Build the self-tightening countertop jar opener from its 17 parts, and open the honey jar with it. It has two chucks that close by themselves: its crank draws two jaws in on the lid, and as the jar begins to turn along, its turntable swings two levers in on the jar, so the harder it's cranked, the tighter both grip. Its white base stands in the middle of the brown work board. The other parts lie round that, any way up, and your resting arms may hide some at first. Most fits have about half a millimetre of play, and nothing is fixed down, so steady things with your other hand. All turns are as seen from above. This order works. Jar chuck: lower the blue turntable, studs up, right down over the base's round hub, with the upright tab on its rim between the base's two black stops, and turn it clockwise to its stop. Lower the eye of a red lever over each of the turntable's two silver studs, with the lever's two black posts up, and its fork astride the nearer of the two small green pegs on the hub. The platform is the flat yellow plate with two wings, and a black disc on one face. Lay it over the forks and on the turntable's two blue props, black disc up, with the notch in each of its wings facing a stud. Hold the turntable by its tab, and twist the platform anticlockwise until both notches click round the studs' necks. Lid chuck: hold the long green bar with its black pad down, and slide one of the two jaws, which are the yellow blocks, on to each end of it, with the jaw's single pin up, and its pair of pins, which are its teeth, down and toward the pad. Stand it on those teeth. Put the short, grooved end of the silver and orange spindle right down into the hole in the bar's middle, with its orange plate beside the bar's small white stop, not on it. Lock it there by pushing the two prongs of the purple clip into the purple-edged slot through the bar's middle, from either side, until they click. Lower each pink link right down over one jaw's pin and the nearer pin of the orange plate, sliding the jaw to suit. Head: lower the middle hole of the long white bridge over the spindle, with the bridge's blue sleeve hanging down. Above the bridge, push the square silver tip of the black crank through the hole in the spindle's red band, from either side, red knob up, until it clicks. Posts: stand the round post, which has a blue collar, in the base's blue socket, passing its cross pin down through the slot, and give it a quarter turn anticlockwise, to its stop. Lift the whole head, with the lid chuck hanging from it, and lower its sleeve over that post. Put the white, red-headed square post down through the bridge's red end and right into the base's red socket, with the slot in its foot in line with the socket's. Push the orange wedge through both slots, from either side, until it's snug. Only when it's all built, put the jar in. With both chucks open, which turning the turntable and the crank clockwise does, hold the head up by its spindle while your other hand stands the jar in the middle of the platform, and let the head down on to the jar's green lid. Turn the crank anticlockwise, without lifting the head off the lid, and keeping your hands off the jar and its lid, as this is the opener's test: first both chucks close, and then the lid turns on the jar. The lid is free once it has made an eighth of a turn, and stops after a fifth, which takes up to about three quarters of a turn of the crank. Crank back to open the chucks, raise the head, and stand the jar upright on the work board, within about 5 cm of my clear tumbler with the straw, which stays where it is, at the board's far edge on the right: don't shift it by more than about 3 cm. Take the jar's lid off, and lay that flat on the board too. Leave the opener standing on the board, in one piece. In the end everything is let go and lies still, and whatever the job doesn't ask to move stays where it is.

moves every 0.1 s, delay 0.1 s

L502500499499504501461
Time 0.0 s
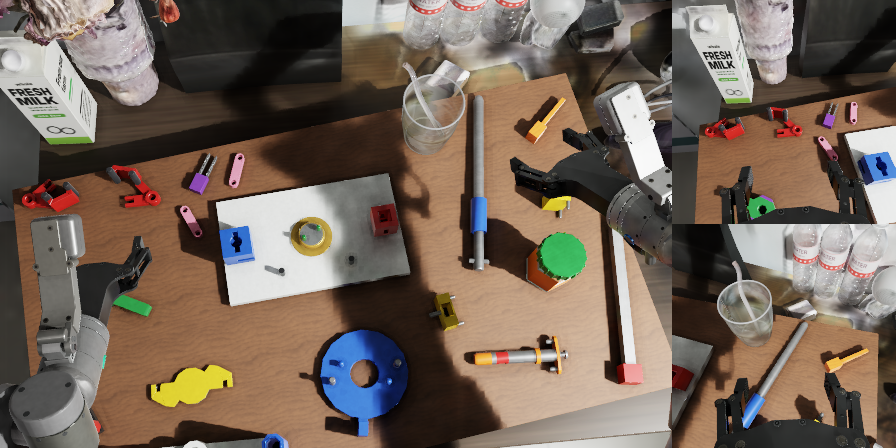C572 R560705345457558569586503551072e590697225 L430706314492558581600501510073e432697187

L504501497498507502461
L510503491497513503473
L518505486496518504492e454472488
L528508476495523506500e446461484
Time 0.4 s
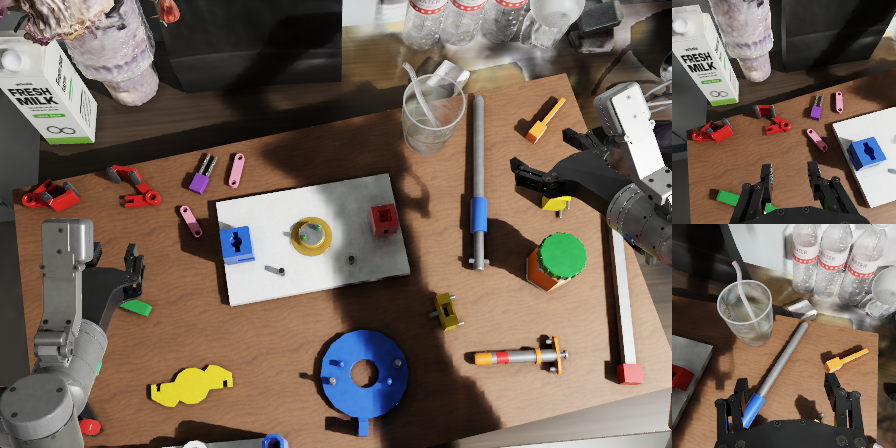C572 R560705345457558569586503551072e590697225 L434707312502560580600502495035e424692185

L537512468494528507500
L544515462493530507500
L545515461494530508500
L548515460494530507500
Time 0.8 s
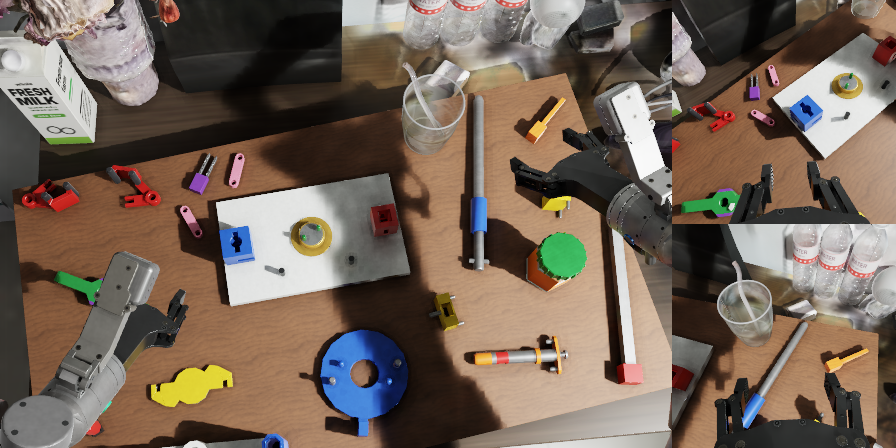C572 R560705345457558569586503551072e590697225 L450711299527568569590509456034e405677182

L549515459493530507500
L550515460494530507500
L551514461494530506500
L551515461494530506500
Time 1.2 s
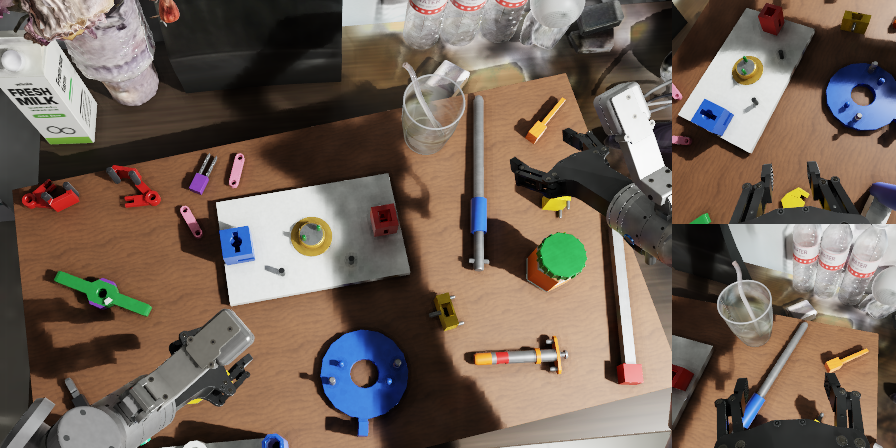C572 R560705345457558569586503551072e590697225 L471718283545577545561510422034e397668189

L551515463494529506500
L550517465494529505500
L548518468494530505500
L537518476495526505500
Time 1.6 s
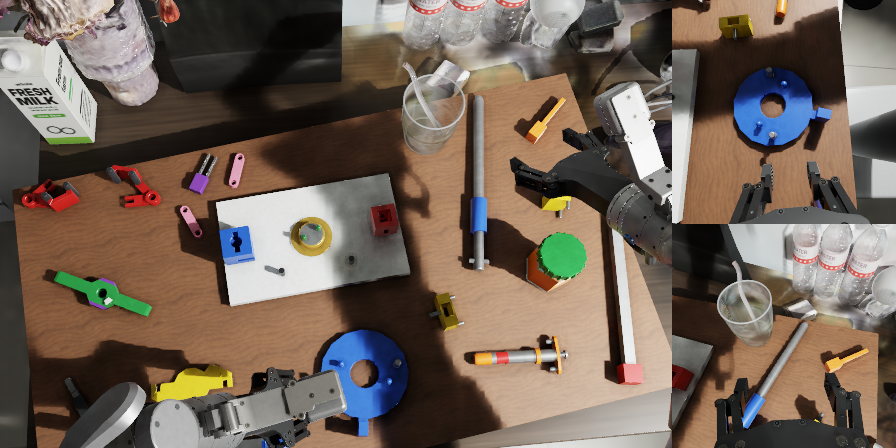C572 R560705345457558569586503551072e590697225 L492725268552584516522504403034e399671204

L528517484496521504500
L517517493498512503500
L512516499499505501500
L506510500
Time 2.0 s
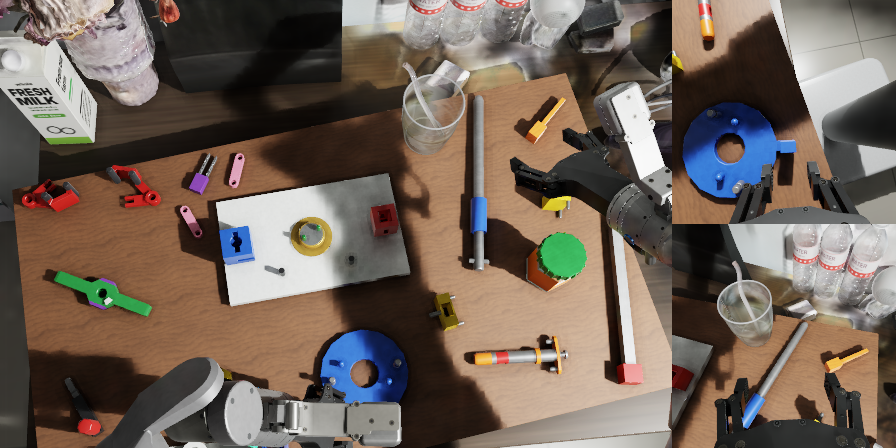C572 R560705345457558569586503551072e590697225 L502732262550587499497500400034e404674219

L502503500
hold
hold
L504506500501501500500
L508510499
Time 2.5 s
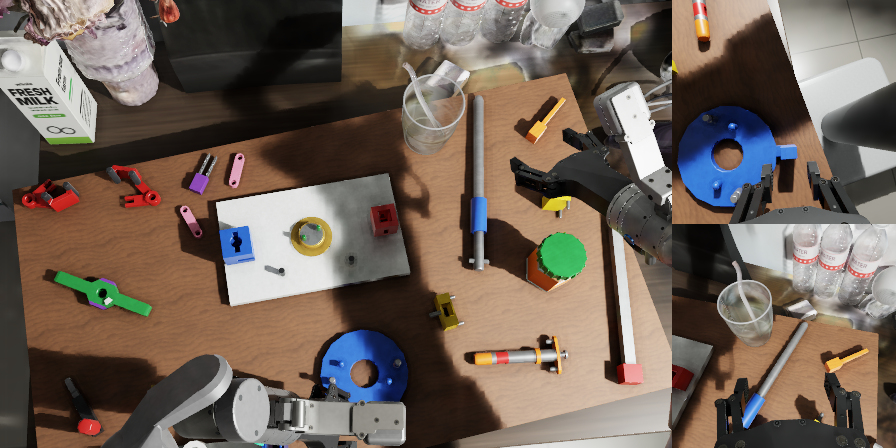C572 R560705345457558569586503551072e590697225 L503734263550587498496500400034e405675220

L508510498
L506508499
L504508499
L504507499
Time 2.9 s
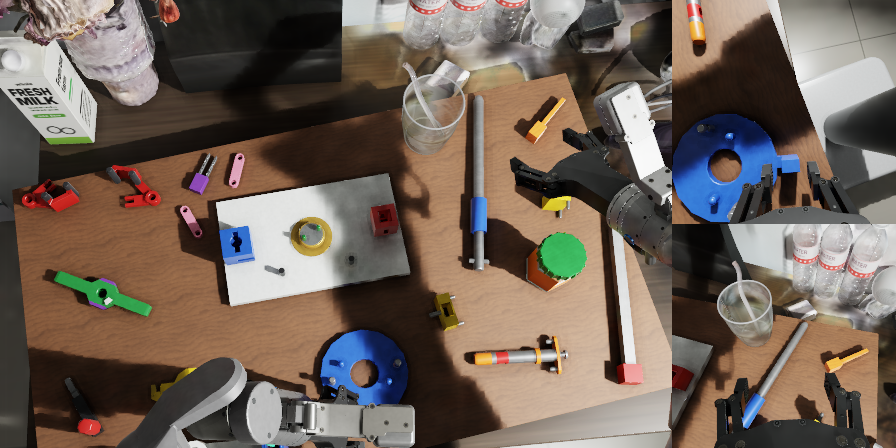C572 R560705345457558569586503551072e590697225 L506737262550587498496501400034e407676220

L504506499
L504506500
L504507499
L503505499
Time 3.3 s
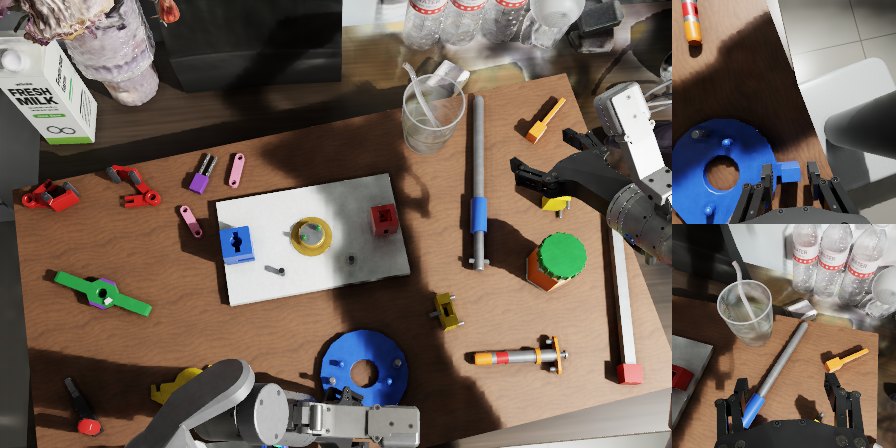C572 R560705345457558569586503551072e590697225 L508740262550587498496501400034e408678220

L501503499500500500474
L500501500501500500474
L500501500500500501484
L500500500500500501492
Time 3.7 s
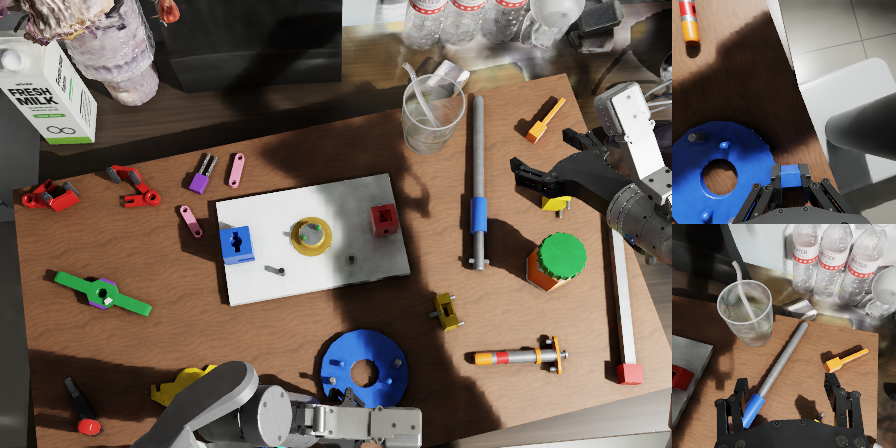C572 R560705345457558569586503551072e590697225 L508741262550587499496501400017e409678220

L500500500500500500492
L500500500500500500492
hold
hold
